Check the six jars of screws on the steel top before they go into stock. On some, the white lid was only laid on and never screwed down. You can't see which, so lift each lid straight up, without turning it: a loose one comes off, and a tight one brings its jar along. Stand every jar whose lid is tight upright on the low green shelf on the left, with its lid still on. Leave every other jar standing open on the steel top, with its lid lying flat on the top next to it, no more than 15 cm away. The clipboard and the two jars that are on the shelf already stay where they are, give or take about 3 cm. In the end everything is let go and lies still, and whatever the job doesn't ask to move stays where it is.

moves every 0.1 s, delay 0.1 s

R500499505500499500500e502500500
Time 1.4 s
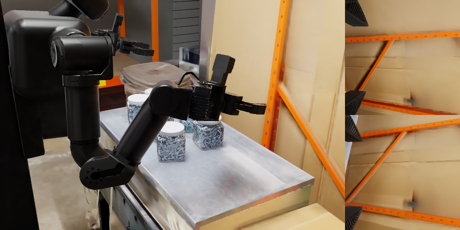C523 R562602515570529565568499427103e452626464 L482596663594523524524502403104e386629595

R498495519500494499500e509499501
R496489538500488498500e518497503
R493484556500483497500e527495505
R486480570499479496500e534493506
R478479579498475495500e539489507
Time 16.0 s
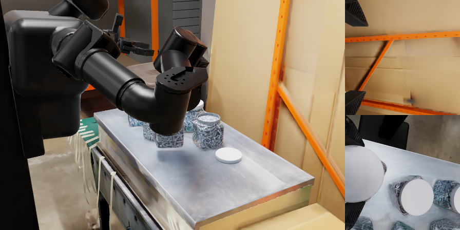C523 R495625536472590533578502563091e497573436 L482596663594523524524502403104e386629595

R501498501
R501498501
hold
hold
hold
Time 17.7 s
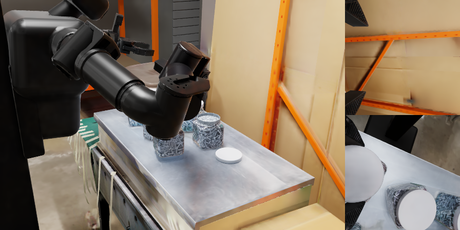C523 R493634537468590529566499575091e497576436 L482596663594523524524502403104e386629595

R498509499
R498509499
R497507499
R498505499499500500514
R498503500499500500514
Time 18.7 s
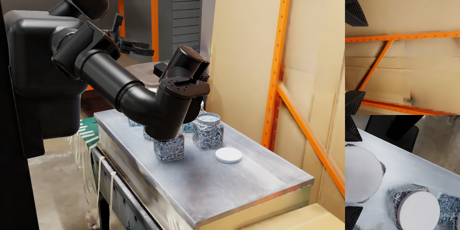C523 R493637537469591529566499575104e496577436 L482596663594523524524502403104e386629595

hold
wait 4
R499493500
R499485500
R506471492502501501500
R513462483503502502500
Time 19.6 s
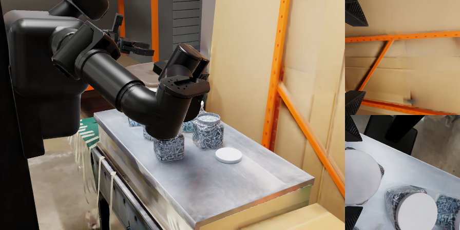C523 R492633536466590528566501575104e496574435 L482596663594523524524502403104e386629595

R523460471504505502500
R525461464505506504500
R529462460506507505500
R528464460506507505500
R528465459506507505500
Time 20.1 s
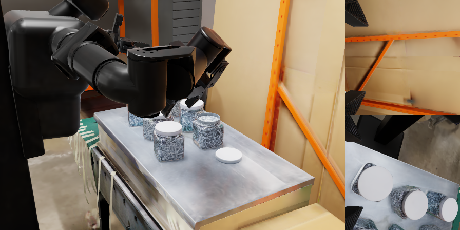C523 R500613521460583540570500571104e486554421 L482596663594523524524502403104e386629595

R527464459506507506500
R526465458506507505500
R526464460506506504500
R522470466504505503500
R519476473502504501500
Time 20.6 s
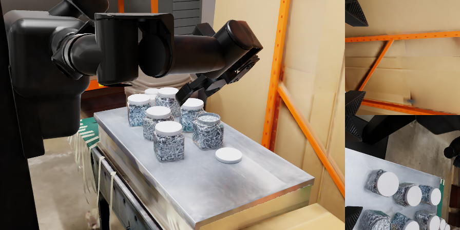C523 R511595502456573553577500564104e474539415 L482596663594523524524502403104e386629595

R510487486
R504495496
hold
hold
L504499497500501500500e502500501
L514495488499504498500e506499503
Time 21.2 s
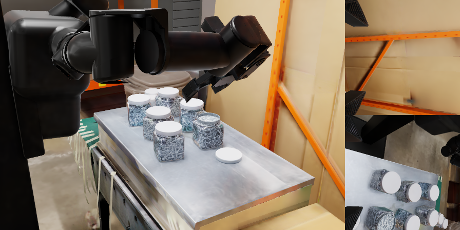C523 R515591497457572554578500562104e472537415 L482596662594523523524502403104e387629595

L529490474498509497500e513498506
L543484459498514496500e520497510
L553477444498518495500e526495512
L557473430498521495500e531493514
L558470416499525496500e535490516
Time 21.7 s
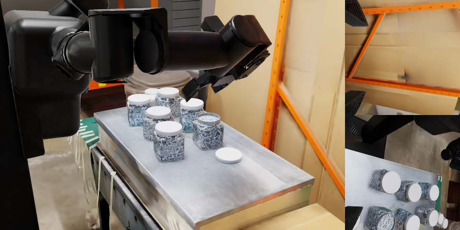C523 R515591497457572554578500562104e472537415 L501589643598518502502497400104e395627599

L554470403500527497500e538487517
L546472393502529499500e540483518
L535478384505530501500e541480518
L523485382508530503500e541476518
L509497383510530506500e540473517
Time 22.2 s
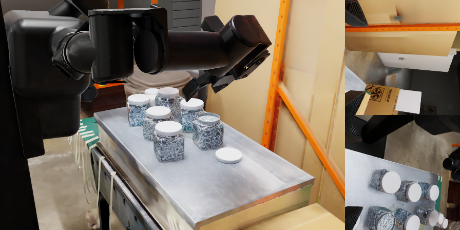C523 R515591497457572554578500562104e472537415 L523578590587518454454498411104e413620606

L496510390513528508500e538471516
L485523401516526509500e535469515
L477536416518524510500e532468514
L472546434520521511500e529467513
L469552452521518512500e526467512
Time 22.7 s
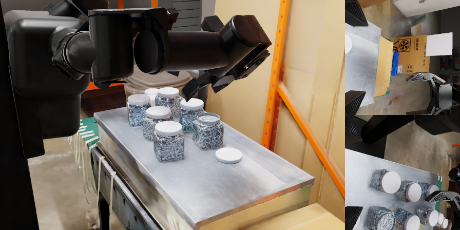C523 R515591497457572554578500562104e472537415 L517589539553544428418504443104e430606613

L468555469521515512500e523468511
L471554485521512511500e518471509
L474551498520509510500e515474508
L477544505517507508500e512477507
L483535510514504507500e508481506
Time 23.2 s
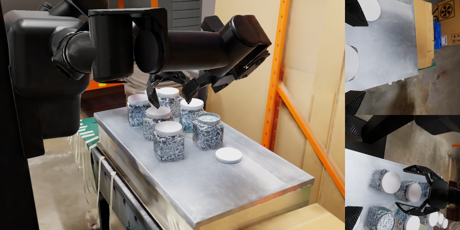C523 R515591497457572554578500562104e472537415 L501616527524575439407502465104e439593617

L488526511511502505500e506486504
L494514508507501502500e503491503
L497506504e501496502
L500502503
L500501502
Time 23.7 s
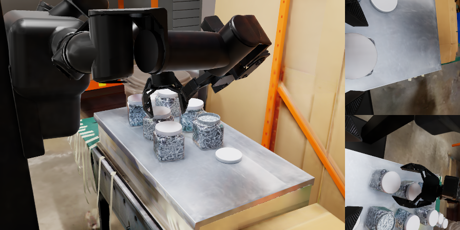C523 R515591497457572554578500562104e472537415 L497625530518584449405501468104e442588619

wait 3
L501508502
L502515503
L502522504
L501525503e492499511
L499522502e495496510
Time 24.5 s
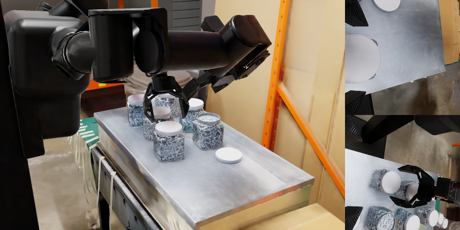C523 R515591497457572554578500562104e472537415 L497631531518584449405501468104e440588621

L501517504
L501508502500500501469
L500503501500500501469
L500500501500500500473
L500499501500500499482
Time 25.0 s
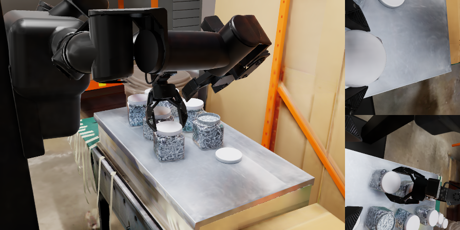C523 R515591497457572554578500562104e472537415 L497636532517584449405499468091e439588623

L500498501500500499482
L500499500500500500482
L500493500
L501488500
L502475498
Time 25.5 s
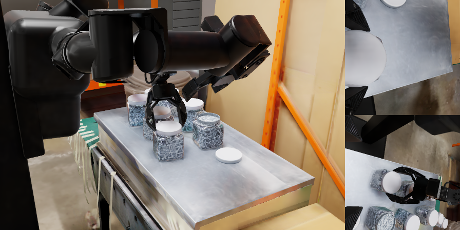C523 R515591497457572554578500562104e472537415 L497636533516585450406499467091e439587623

L503462495e511477502
L507458494498501496490e511473503
L510463497498501496490
L510476498499500496490
L504486495
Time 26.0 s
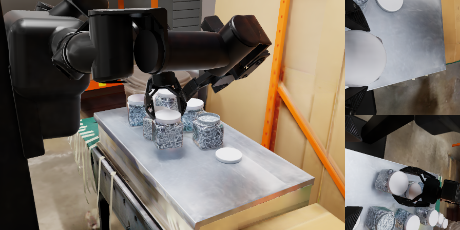C523 R515591497457572554578500562104e472537415 L496625533516585450406498467091e442580624

L502491494
L503491495
L503491495
L503491495
L503493496
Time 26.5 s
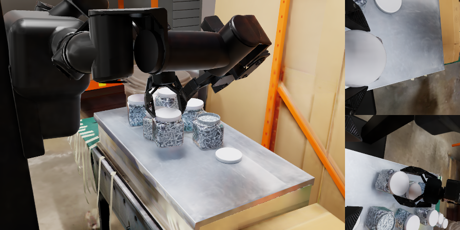C523 R515591497457572554578500562104e472537415 L497624533516585450405499468091e443579624

L502496498
L501497499
hold
hold
hold
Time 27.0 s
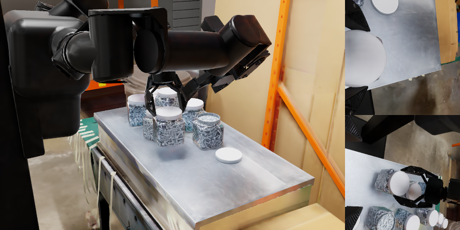C523 R515591497457572554578500562104e472537415 L497622532517584449405500468091e443578624

hold
L500490501
L500479501500499500490
L498462506
L496451512499498499490e504464510
L492458522e494462522
L493469532501497498490
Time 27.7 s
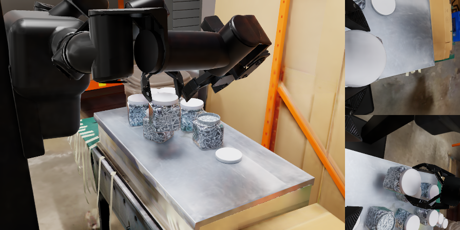C523 R515591497457572554578500562104e472537415 L493608534516584448405498468091e444571625

L491486538502496499490
L485494535
L484499535e465483535
L485500536500497500490e460480535
L485502539501496500490
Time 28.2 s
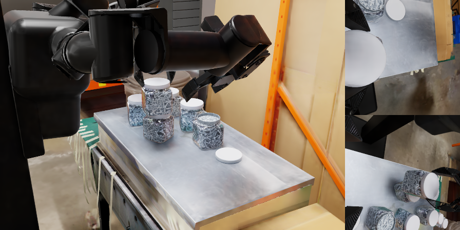C523 R515591497457572554578500562104e472537415 L486601549518584448406500466091e432563639

L485503539501496500490
L484502536500497500490
L485501536500497500490e452484523
L484501537500496501490e450483520
L484501539501496501490
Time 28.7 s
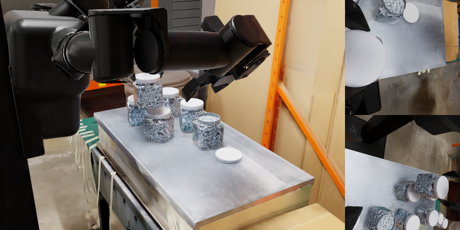C523 R515591497457572554578500562104e472537415 L477602565520584449407500464091e412558651

L485502539501496500490
L484502537500496500490
L483503536500496501490
L482503536500496501490
L482503536500496501490
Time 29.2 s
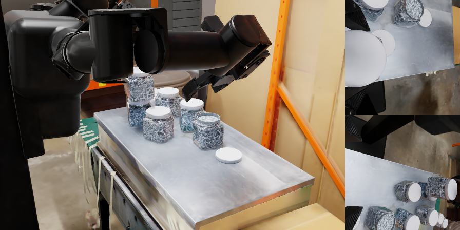C523 R515591497457572554578500562104e472537415 L469601582522584450408501461091e389555655

L482504537500496501490
L482504537500496502490
L481504536499496502490
L481503535499496501490
L481504537500495501490
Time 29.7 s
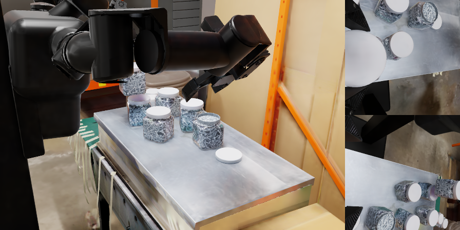C523 R515591497457572554578500562104e472537415 L459601599524584451409501458091e366553653

L481504537499495502490
L481504537499495502490
L481503537499495502490
L480503536499495502490
L480503536499495501490
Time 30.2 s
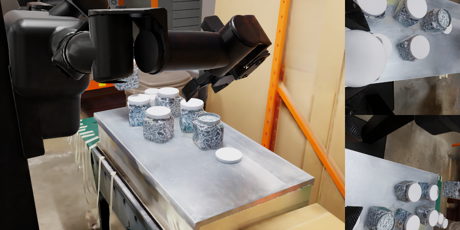C523 R515591497457572554578500562104e472537415 L451601614525584452411501455091e351552647

L480504536499495501490
L480504536499495502490
L480503535499495502490
L480502535499496501490
L480503535499496501490
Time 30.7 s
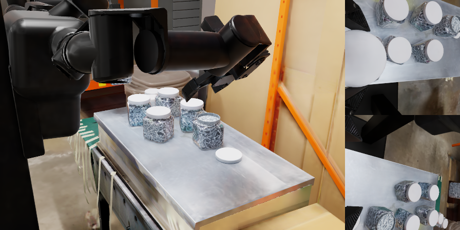C523 R515591497457572554578500562104e472537415 L442601630527584454412501452091e342550641

L480503535498495501490
L480503534498495501490
L479503535499495502490
L479503535499496502490
L480505534498496501490
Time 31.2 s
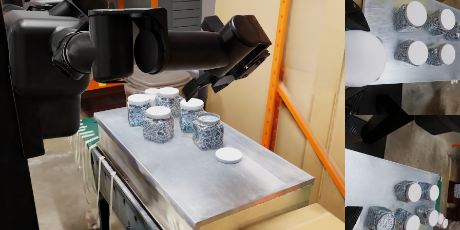C523 R515591497457572554578500562104e472537415 L433601646528585454414501449091e338549638

L480508533498495500490
L480513532499495501490
L480516531499496501490
L482521528498496501490
L483524526498496501490
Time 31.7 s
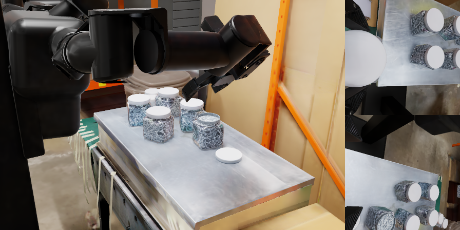C523 R515591497457572554578500562104e472537415 L425606662530584456416501446091e338550638

L485529522498496501490
L487531520498496501490
L489534515498497501490
L490536513499497501490
L491537509499497502490
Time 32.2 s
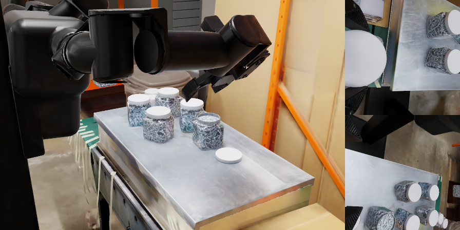C523 R515591497457572554578500562104e472537415 L420620672532584456418502443091e341552641

L492538507498497502490
L493538505498497501490
L494539504498497501490
L494539502499497501490
L495539500499497501490
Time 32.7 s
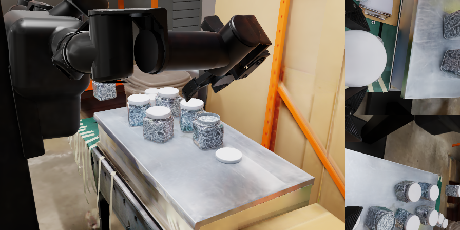C523 R515591497457572554578500562104e472537415 L418638675533584457419501441091e346555644

L495538499498497502490
L494539500498497502490
L495539500
L495539499
L495539499
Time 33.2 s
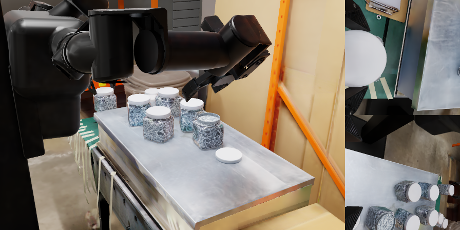C523 R515591497457572554578500562104e472537415 L418656675534584458421501439091e353560648

L495536499499498502490
L494525500499497502490
L494520500
L495519501
L495519501
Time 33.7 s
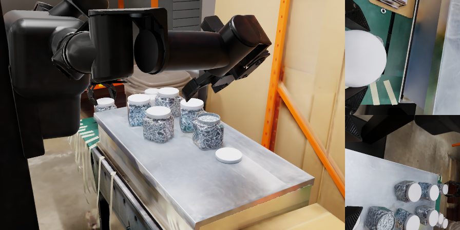C523 R515591497457572554578500562104e472537415 L418669675534584458421500438091e360566650

L494516500
L494513501
L494511501
L494509502
L494509502
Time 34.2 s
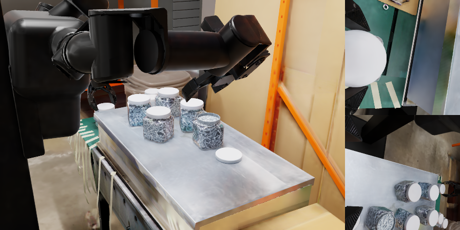C523 R515591497457572554578500562104e472537415 L418675675534584457421500438091e364570651

L495509502
L494509501
L494505501
L494503502
L495501503500499501514
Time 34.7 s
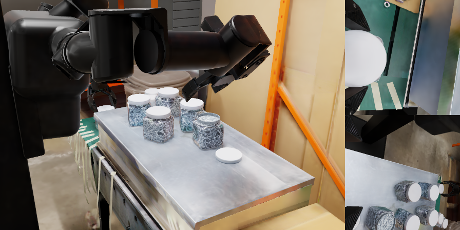C523 R515591497457572554578500562104e472537415 L418678674534584457421500438091e366572651

L495501503500499501513
L495501502500498500511
L492503502500498502506
L491504501
L495503500
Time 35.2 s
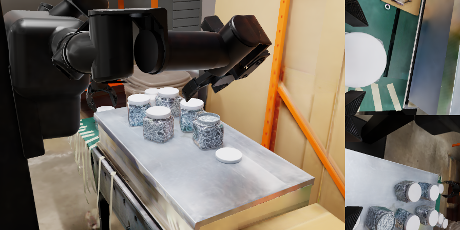C523 R515591497457572554578500562104e472537415 L418678675534584458422500437103e366572651

L497502500
L499501499
hold
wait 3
L500494500
L500488500501501499500
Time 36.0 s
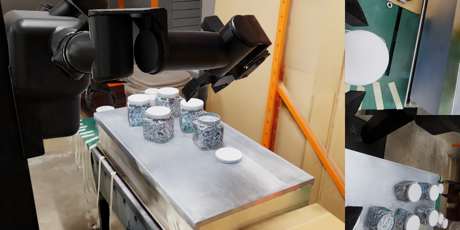C523 R515591497457572554578500562104e472537415 L417678675533584457422499437103e365571651

L501473502
L502462503
L506452499
L509448495
L513446489
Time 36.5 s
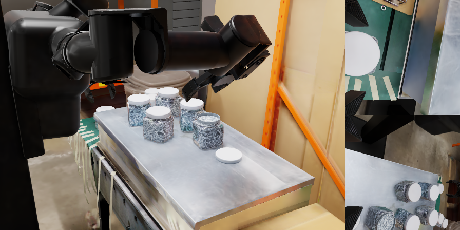C523 R515591497457572554578500562104e472537415 L417664673532584457422498438103e355562649

L515448486
L517451481
L518453478
L519456475
L520458473
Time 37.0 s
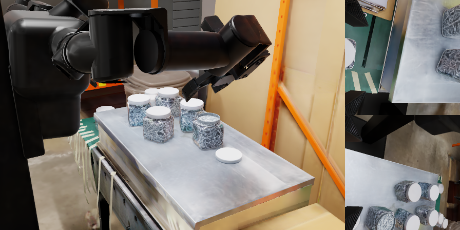C523 R515591497457572554578500562104e472537415 L424641663533584457422499438103e342553642

L521460471
L521462470
L517469476
L514475481
L507486491
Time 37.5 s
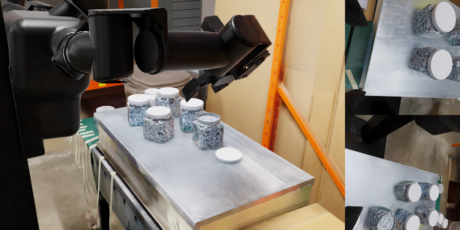C523 R515591497457572554578500562104e472537415 L434624649534584458422500438103e337550638

L503494498
L500498502
L500498502
L500498501
L500498501
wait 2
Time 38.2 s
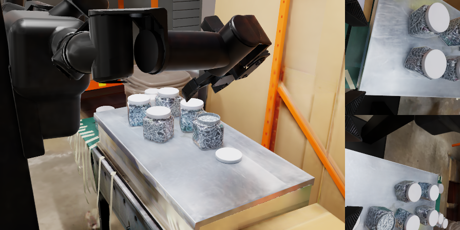C523 R515591497457572554578500562104e472537415 L435622648534584458422500438103e338550638

L504500499e502501502
L517500493498500499500e508504507
L534499484497501497500e518508514
L549499474496502495500e527511520
L559498463494503495500e536513524
L565497453494505496500e546514526
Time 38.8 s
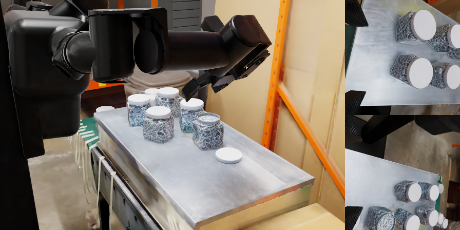C523 R515591497457572554578500562104e472537415 L449621641538580454422501437103e346553643

L567496444495506497500e555513526
L564495434496507498500e562510523
L557496426497508500500e568507519
L549496422500510502500e573502513
L538498421503511503500e575498507
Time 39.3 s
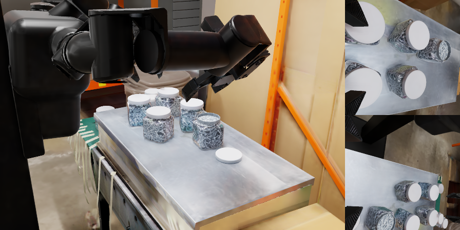C523 R515591497457572554578500562104e472537415 L480620612536576446418498443103e373558654

L526501422505512503500e574494499
L514504427508512504500e570490493
L505506436510512504500e566488488
L499506445511512503500e558487484
L494508456511510503500e549487482
